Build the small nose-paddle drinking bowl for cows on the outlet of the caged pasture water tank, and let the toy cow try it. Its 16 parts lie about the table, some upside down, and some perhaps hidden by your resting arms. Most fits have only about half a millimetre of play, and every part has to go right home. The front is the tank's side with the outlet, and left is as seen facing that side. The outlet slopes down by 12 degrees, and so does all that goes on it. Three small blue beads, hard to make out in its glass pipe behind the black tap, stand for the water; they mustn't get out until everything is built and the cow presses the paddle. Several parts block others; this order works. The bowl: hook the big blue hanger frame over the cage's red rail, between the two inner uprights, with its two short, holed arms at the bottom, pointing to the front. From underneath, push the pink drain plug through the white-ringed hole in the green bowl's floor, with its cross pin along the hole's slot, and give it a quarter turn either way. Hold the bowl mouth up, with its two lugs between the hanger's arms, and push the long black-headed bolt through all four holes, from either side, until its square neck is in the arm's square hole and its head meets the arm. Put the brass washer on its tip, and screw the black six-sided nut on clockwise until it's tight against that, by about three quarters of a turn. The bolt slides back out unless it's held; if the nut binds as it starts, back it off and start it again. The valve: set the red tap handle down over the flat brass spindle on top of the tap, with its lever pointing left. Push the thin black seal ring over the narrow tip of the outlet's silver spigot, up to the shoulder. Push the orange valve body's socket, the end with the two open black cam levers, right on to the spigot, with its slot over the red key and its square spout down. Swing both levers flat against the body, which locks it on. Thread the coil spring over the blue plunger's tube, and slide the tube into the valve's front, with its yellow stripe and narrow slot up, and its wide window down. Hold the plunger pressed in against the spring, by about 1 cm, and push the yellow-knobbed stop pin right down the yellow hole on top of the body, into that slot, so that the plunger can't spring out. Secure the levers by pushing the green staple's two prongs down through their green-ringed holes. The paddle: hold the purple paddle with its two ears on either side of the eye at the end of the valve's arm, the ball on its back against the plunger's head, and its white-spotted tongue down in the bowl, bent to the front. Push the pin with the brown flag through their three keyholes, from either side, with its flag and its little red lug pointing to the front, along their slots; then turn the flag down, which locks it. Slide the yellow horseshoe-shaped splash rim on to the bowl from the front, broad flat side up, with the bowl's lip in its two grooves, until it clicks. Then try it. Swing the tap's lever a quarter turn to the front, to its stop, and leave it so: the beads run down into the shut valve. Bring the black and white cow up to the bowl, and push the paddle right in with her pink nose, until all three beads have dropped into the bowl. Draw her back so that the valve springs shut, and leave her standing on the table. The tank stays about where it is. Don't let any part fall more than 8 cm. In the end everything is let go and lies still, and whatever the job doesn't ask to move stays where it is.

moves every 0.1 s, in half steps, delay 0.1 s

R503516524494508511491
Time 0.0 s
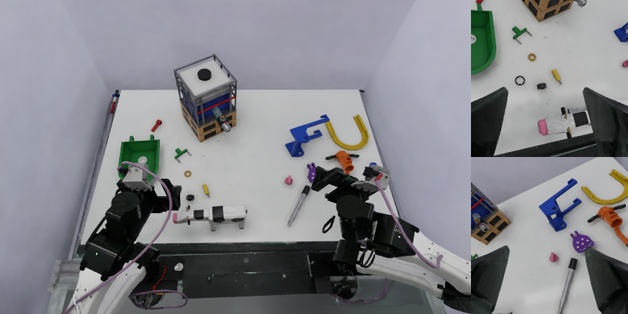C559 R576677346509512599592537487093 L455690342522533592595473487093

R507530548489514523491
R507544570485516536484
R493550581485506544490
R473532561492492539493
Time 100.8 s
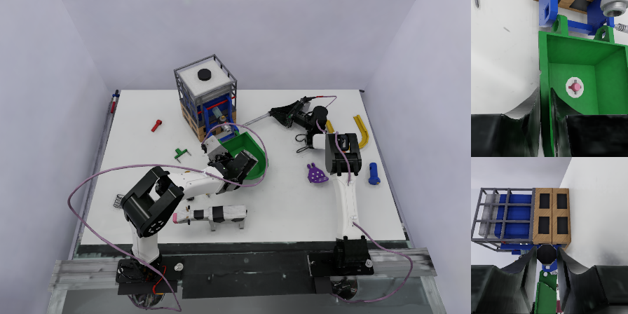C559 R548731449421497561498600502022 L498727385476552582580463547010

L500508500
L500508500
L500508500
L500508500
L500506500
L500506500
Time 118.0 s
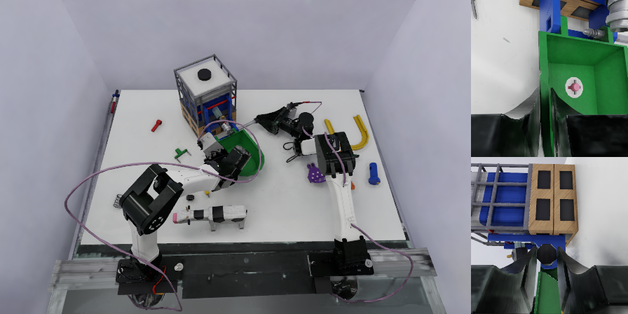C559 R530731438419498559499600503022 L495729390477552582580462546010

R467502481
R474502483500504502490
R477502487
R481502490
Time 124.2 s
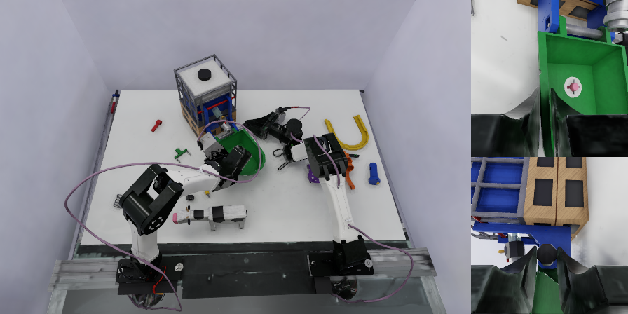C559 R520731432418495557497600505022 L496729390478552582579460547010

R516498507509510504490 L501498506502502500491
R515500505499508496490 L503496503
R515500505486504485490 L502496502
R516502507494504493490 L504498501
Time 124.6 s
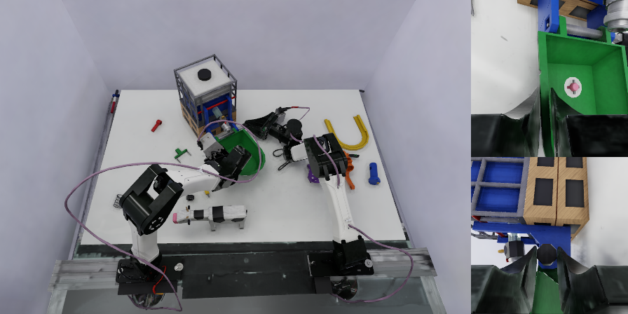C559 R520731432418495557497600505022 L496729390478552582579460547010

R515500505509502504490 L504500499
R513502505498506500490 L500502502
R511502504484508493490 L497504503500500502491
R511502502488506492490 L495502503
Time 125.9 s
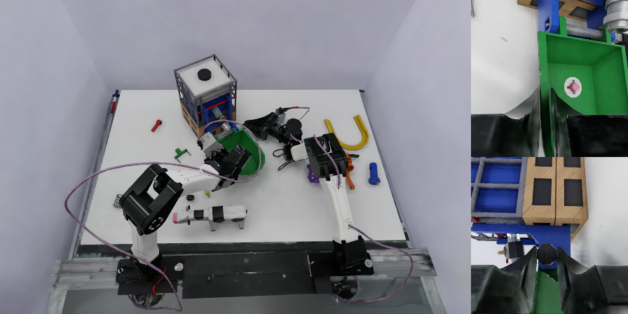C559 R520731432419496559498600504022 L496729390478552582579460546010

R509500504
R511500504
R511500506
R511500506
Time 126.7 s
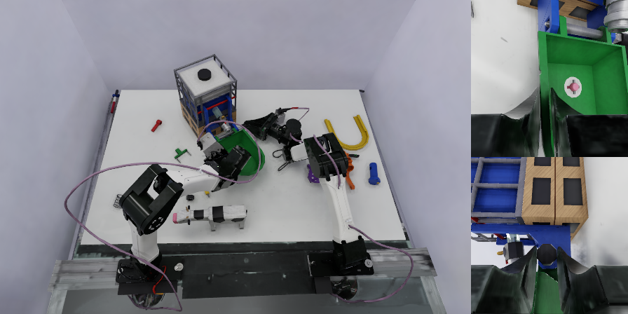C559 R519731432419497559498600503022 L496729390478552583579460546010

R509500504
R509500504
R502500500494500493490 L498500500
R493502497489500488490 L498498498
R493500495502500500490 L503498497502502500491
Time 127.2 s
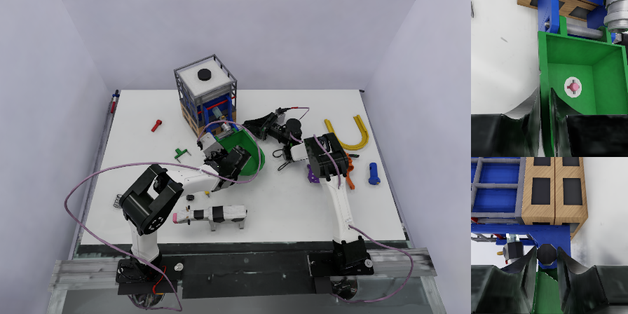C559 R519731432419500559501600501022 L496729390478552583579460546010

R493500495519498512490 L507498494
R493500497510500506490 L507498494502502498491
R493502495492502500490 L503498495
R491502496501502504490 L500500498
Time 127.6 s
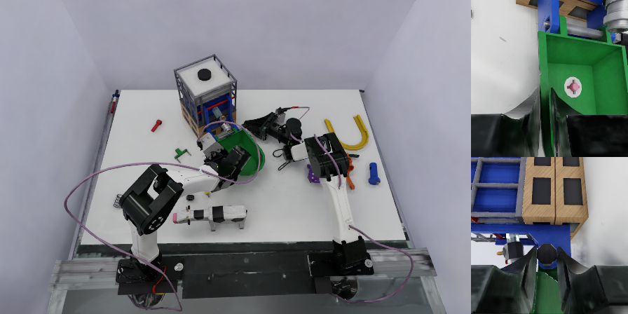C559 R519730432419499559500600502022 L496729390479552583579459546010

R490500494517504511490 L496500501
R488500492507500503490 L496500501
R486502493492498493490 L496498501
R486502493500496502490
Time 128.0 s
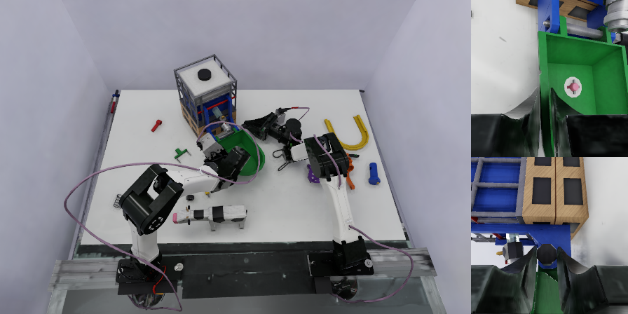C559 R519730431420499560500600502022 L496729390479551583579459545010

R484502491515496511490 L500496500
R484502491506498507490 L503496497
R482504492489500498490 L507494496
R481504490494498499490 L501496496
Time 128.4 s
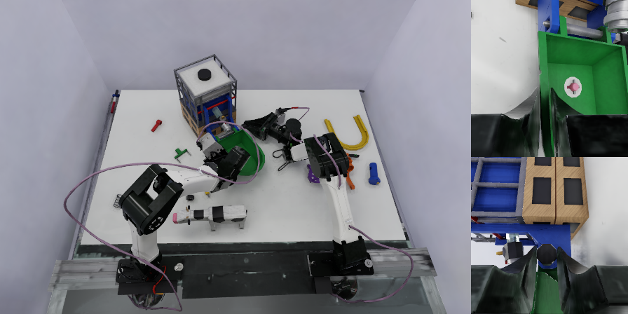C559 R519730431420498560500600503022 L496729390479551583579459545010

R481504490500498502490 L494498499498498502491
R483502489507498505490 L494498499
R483502489507498505490 L496498499
R483502489507498505490 L497498497
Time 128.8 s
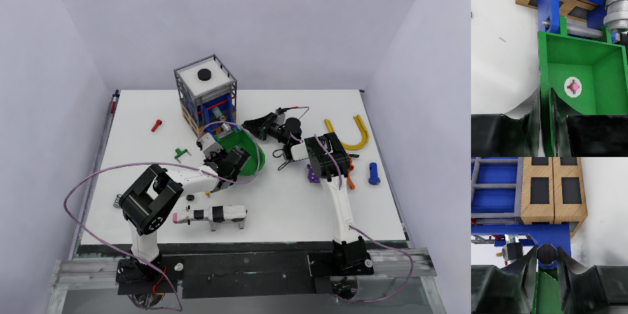C559 R519730431420501560501600501022 L496729390479551583579459545010

R484502491505498505490 L498498498
R488502492505498505490 L497498497
R490502494505500505490 L496498499
R490502494505500505490 L496498499
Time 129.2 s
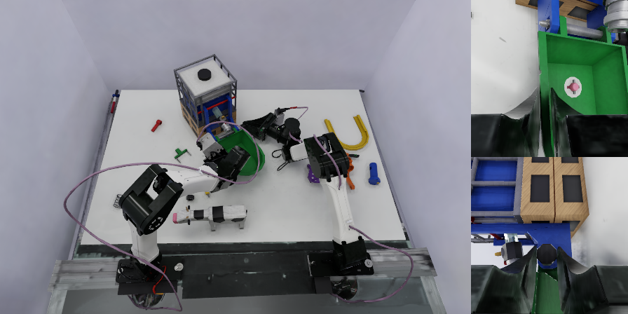C559 R518730431420500559501600501022 L496729390479551583579459545010

R493502495503500505490 L496498499
R495502497
hold
hold
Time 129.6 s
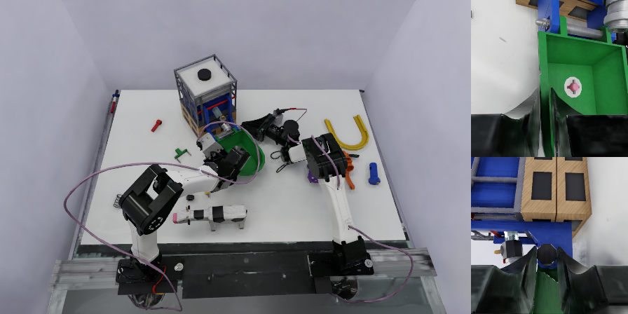C559 R517730430420497559499600504022 L496729390479552583579459545010

hold
hold
hold
hold
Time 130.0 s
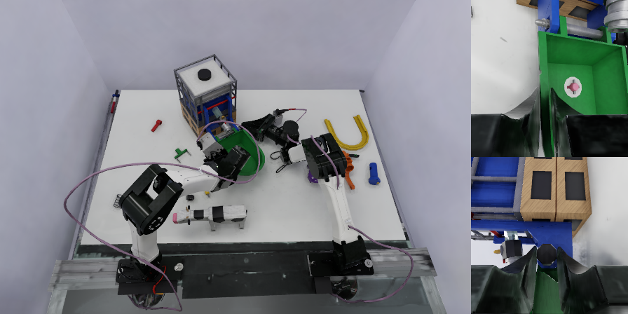C559 R517731430420497559499600504022 L496729390479552583579459546010

R498500498495498497490 L503498497502502500491
R492502493493498495490 L507498496
R490500492502498500490 L508498498
R488500490510496506490 L504498499
R488500490500496500490 L504498499
R486500491488496492490 L504498499
R484500491495496495490 L504498499
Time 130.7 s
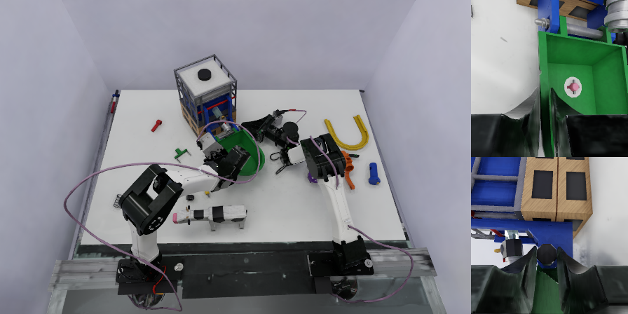C559 R516731430420495560497600505022 L495729390479552583579459546010

R483500489504496499490 L504498499
R485500489500496498490 L504498499
R488500490492498493490 L504498499
R488500490495498495490 L504498499
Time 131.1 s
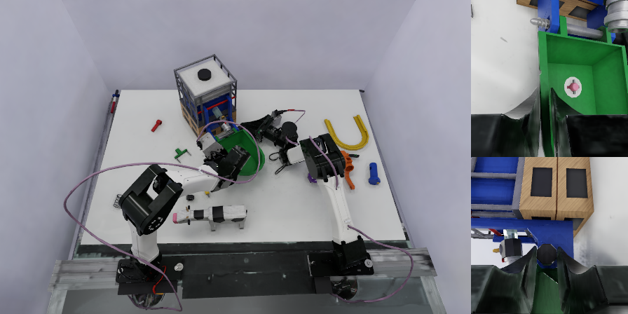C559 R515731429419496559498600504022 L495729390479552583579459546010

R485500489497498497490 L504498499
R485500489 L504498499
R485500489
R485500489 L504498499
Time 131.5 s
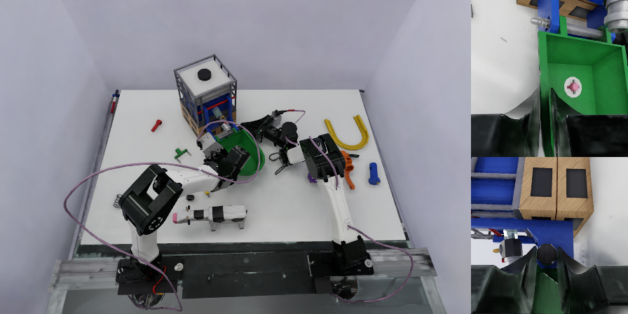C559 R515731429420496559498600504022 L495729390479552583579459546010

R485500489
R488500490
R492500493
R495500495
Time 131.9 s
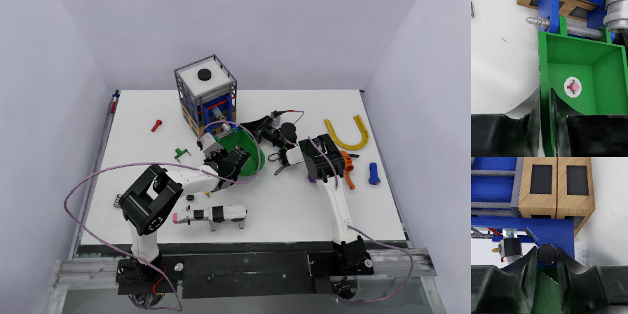C559 R514731428420496560498600503022 L495729390479552583579460546010

R493500495
R495500495
R495500495
R495500497
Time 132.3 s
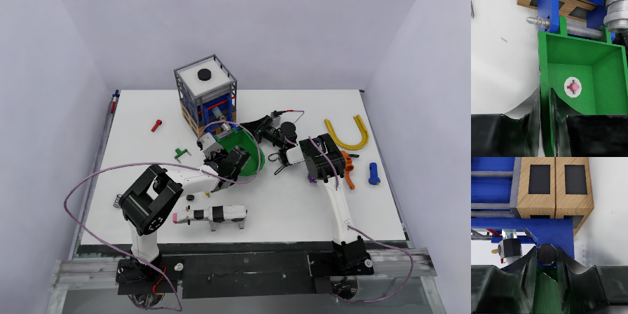C559 R514731428420498560499600502022 L495729390479551583579460546010

R495500497
R495500497
R495500497
R495500497
R495500497
R495500497
R495500497
R495500497
R498500498 L502502500504500501491
R502500502 L500506498507500505491
L500506500507500505522
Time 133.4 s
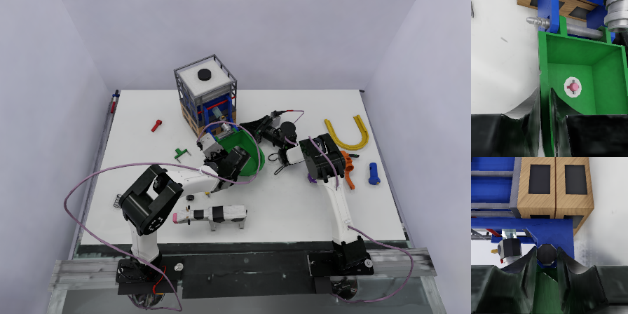C559 R514731428420498559499600502022 L495729390479550584579459545010

R505500503 L500504500505500505522
R505500503 L501498487503498505519
R505500503 L490502474498496509500
R505500503 L488504472496496509500
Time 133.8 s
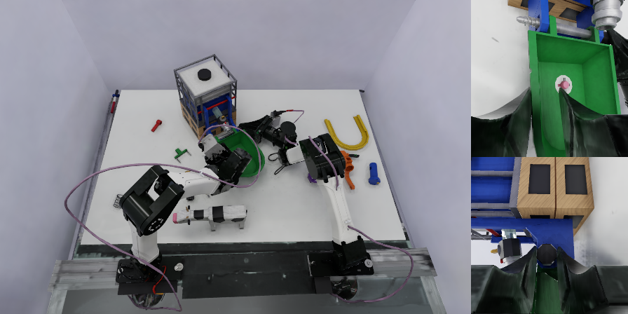C559 R514731428420498559499600502022 L498727390480546586579455542031

R505500503 L489502468494496510500
R504500501 L487504468492496508500
R504500501 L488508466492496510500
R504502501 L487510468492496510500
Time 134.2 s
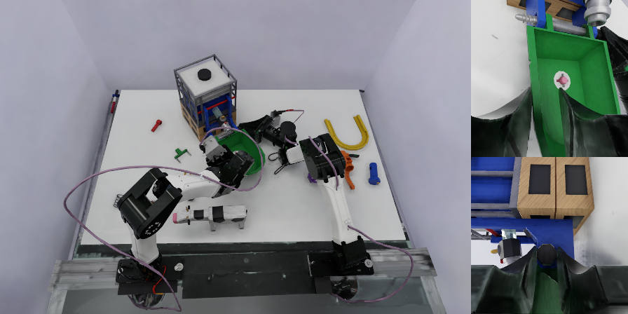C559 R514731428419498559499600502022 L499725387481545587579454541031

R504502501 L485512469490496510500
R504502501 L483512471490496510500
R504502501 L483512469490496510500
R504502501 L480514476490496510500
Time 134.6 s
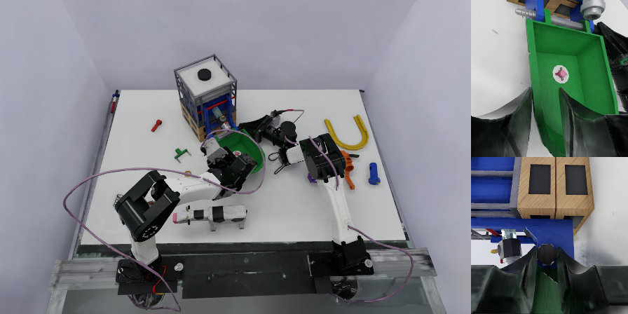C559 R514731428419498559499600503022 L500723384481545587579454541031

R504502501 L477518480490496510500
R504500501 L476520485490496512500
L477522487490496512500
L477524487490496512500
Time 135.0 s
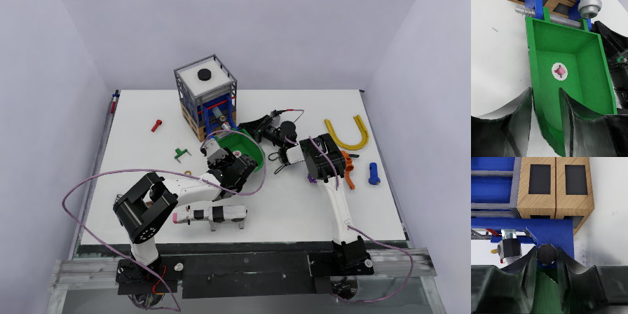C559 R514731428419498559499600503022 L501722383482545587578453541031

L477524487490496512500
L477522487490496512500
L477522489490496512500
L478518493492496512500
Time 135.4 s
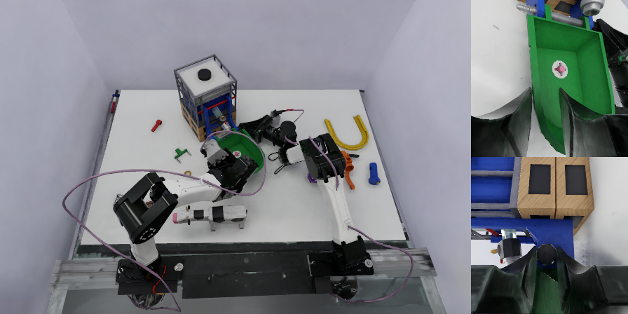C559 R514731428419498559500600503022 L501723382481546587579454542031

L479514497494496511500
L481512498494498510500
L484510500496498509500
L488508501497498507500
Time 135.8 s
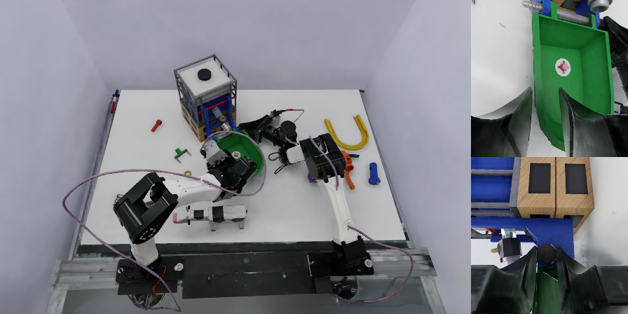C559 R514731428419498558500600503022 L499724381480548586579457543031

L492506502
L494504501
L497502503
L497502503
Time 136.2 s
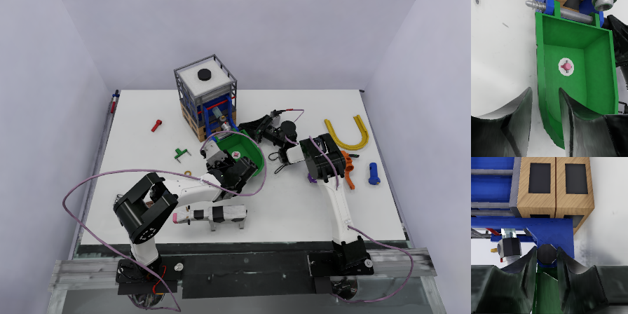C559 R514731428419498558500600503022 L499725381479548585580458543031

hold
hold
hold
hold
hold
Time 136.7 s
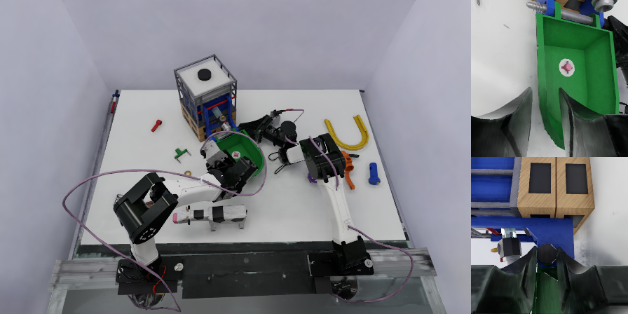C559 R514731428419498558499600503022 L499725381479548585580458543031

hold
L482498504497490488500
L467494507493480477500
L446488506484472467506
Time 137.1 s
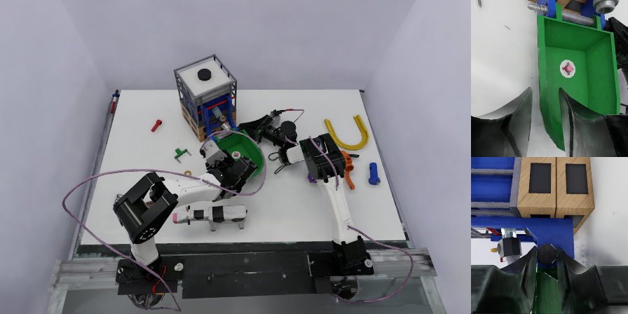C559 R514731428419498558499600503022 L496725382476548584578458546031

L438478499479472460506
L441480493466482469508
L446486487458494479500
L453502484448504487505
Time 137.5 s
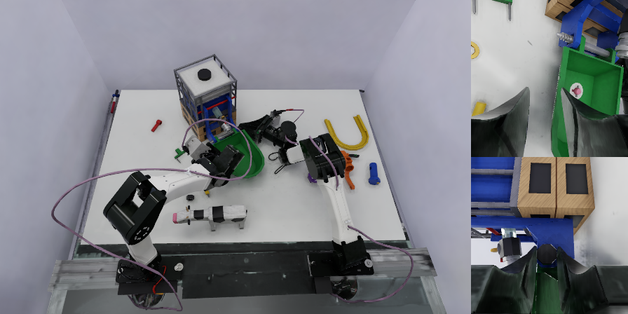C559 R514731428419498558499600503022 L485721386471559575564454561039

L454520475441510493500
L456528469437514493505
L462532467435516492500
L466540465432516488500
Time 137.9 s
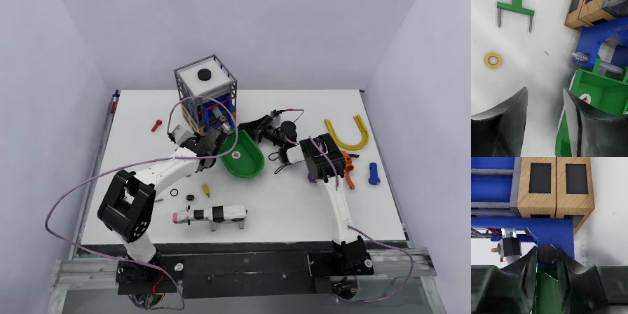C559 R514731428419498558499600503022 L475721387472575559562467571044

L467544462431514485500
L468542458434510478500
L472536457436504471500
L476532456439500466500
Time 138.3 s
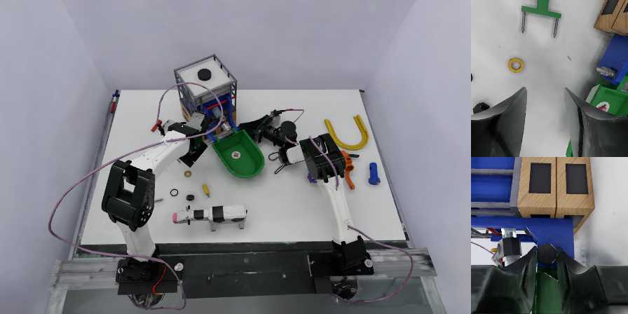C559 R514731428419498558499600503022 L466725387477590537561484578044

L481528459443498464500
L489528457444496459500
L497526458447492456500
L510518461459496464500
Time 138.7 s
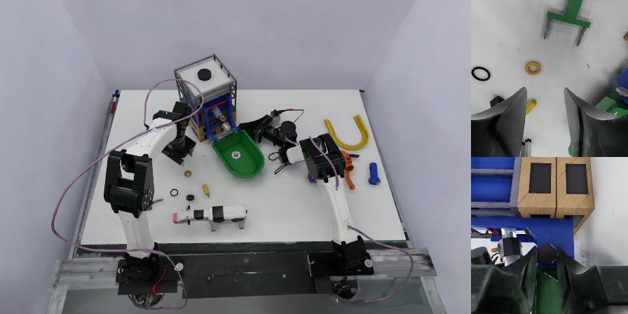C559 R514731428419498558499600503022 L459729386489598514554494584044

L518518463472498474500
L526514468482502482500
L525514474486502485500
L519520475487502487500
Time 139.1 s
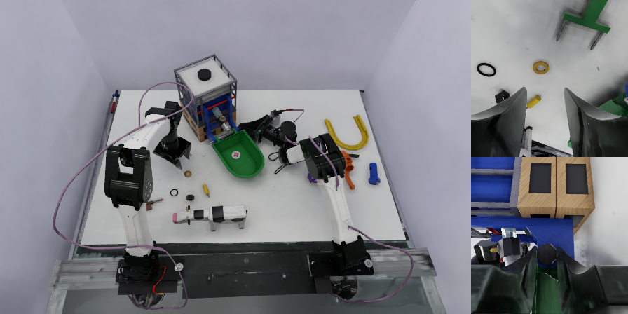C559 R514731428419498558499600503022 L459731385496600506552497586044

L517526476487502489500
L517528476489502488500
L516530478489500488500
L516524480489500488500
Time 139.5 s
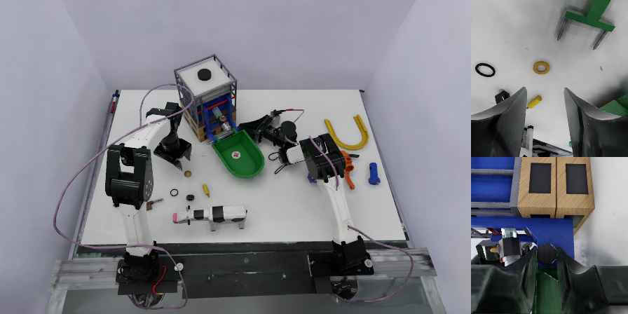C559 R514731428419498558499600503022 L459733384497600504553498585044

L515518482492500490500
L515516482492500490500
L516512482493500489500
L516512480492500490500
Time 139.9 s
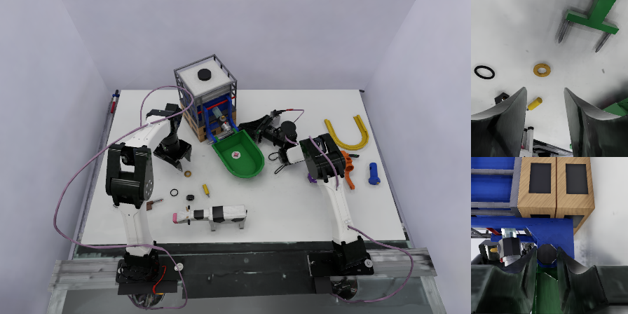C559 R514731428419498558499600503022 L459734384498600504553498585044

L516512480492500490500
L513508483492500492500
L510506488495500495500
L505504493
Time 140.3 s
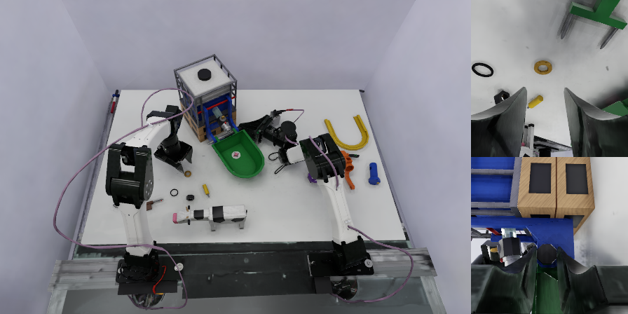C559 R514731428419498558499600503022 L461735382502600501553498585044

L501502496
L500502498
hold
hold
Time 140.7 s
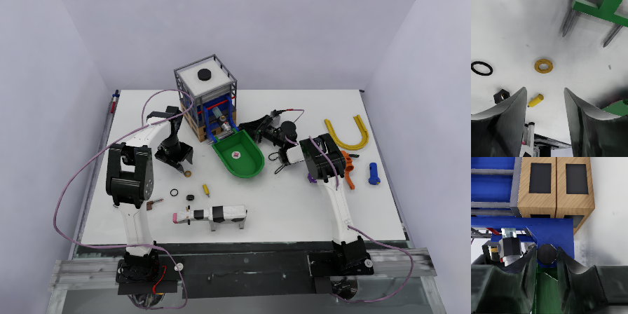C559 R514731428419498558499600503022 L461736382502600500553498585044

hold
L500514498
L499528496499498504500
L499534496
L500536502
L498528511
L499524513505498503500
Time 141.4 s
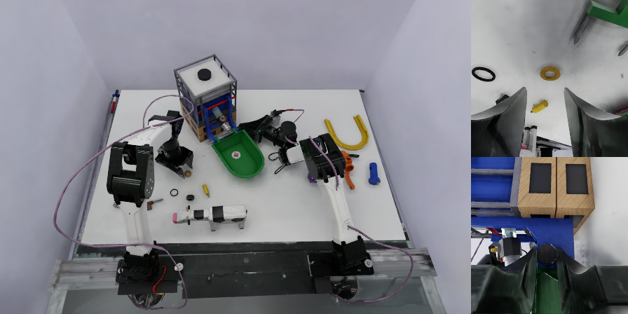C559 R514731428419498558499600503022 L461741380502600497553501585044

L499518513505498503500
L498518511505498503500
L498518509505498503500
L498520509505498503500
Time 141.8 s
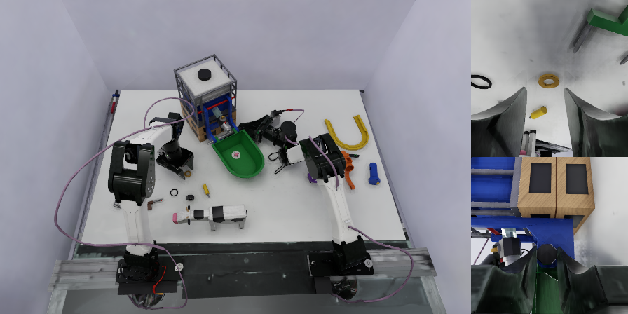C559 R514731428419498558499600503022 L461743380502600498553501585044

L500516510505498503500
L500512510505498503500
L500506510505498503500
L498504509505498503500
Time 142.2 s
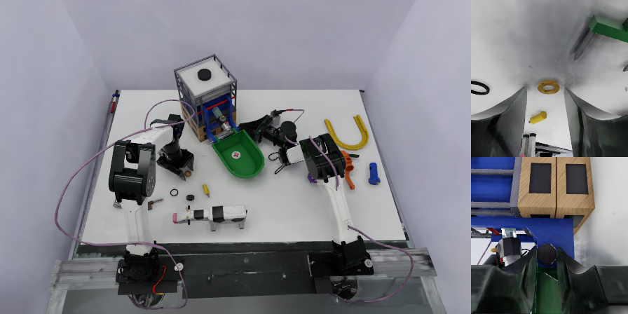C559 R514731428419498558499600503022 L461745380502600498552501585044

L498502509
L497502507
L497502507
L497502505
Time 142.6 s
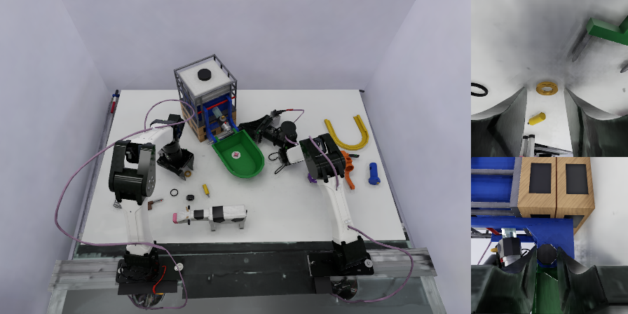C559 R514731428419498558499600503022 L461746381501600499552500585044

hold
hold
L498500502500498502460
L498500502500498502460
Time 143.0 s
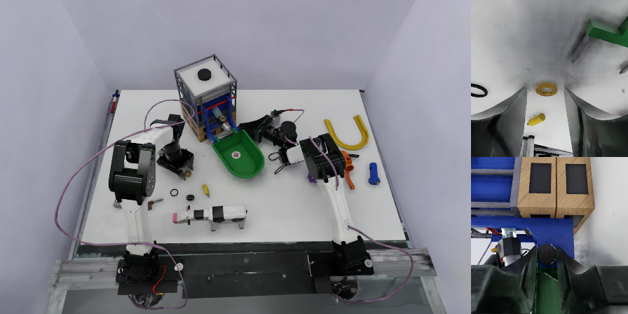C559 R514731428419498558499600503022 L461746382501600500551499586032

L500500498500500502469
L499500496498500502475
L499500496498502502474
L499500496498502502474
L499488496
L497478497
L497454497
L500430498
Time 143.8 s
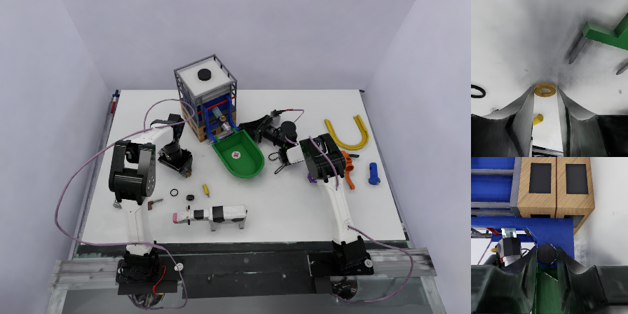C559 R514731428419498558499600503022 L460745381500600499551501586026

L502434502
L507442503
L508456500505502495490
L509460502505502495490
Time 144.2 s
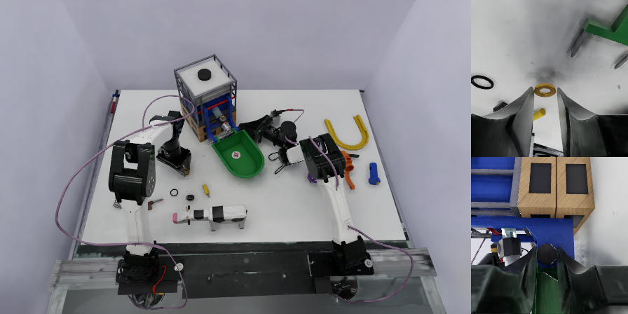C559 R514731428419498558499600503022 L459742381498600497551504586026

L510460506507502492490
L510460506507502492490
L510464508507500494490
L510474506505500495490
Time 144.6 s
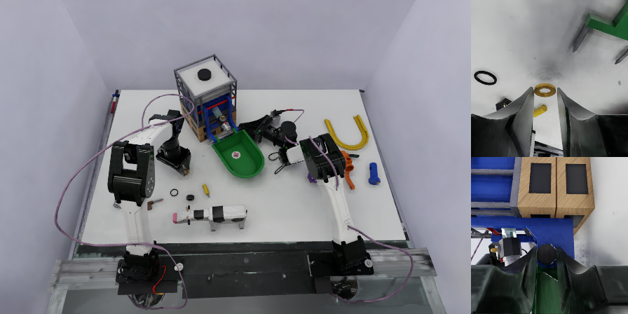C559 R514731428419498558499600503022 L459738381498600499551502586026

L509490502
L507502496
L505508497
L503508497
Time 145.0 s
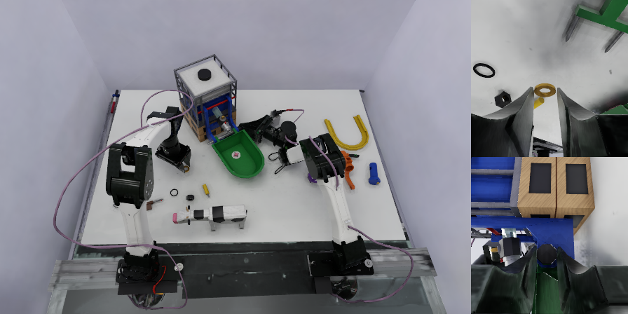C559 R514731428419498558499600503022 L460736382500600501551500586026

L502508500
L500508500
L500508500
L500506500
L498506498
L498506498
L498506498
L503504505507498486490
L507502511516496472490
L510498516524496462490
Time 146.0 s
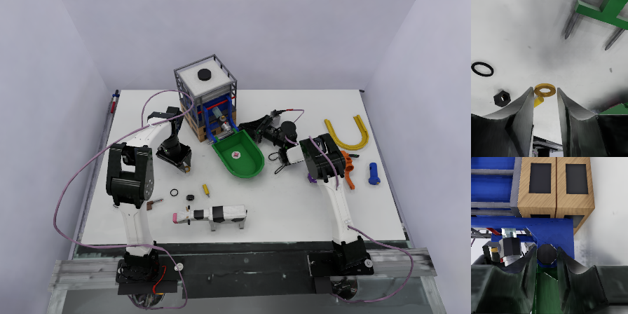C559 R514731428419498558499600503022 L462738381504600500551498586026

L508484529534496458490
L512466546546498457490
L518462553552502456490
L520464551552506456490
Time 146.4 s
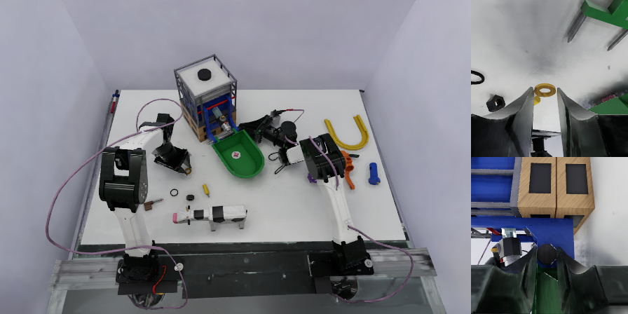C559 R514731428419498558499600503022 L462739382521597511545480587026

L520466551552506456490
L518464551554508457490
L518460551558510458490
L518454551561514462490
